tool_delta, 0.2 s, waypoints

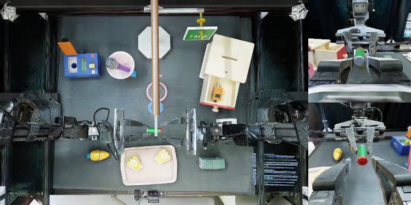R 28 701 -69, -100 0 0, 0 0 100, 33. L -22 705 -66, 100 1 1, 1 1 -100, 17. Camera 861, 0 100 4, 100 0 0

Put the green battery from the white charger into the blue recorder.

R498500480503486504501 L500495472497488504493
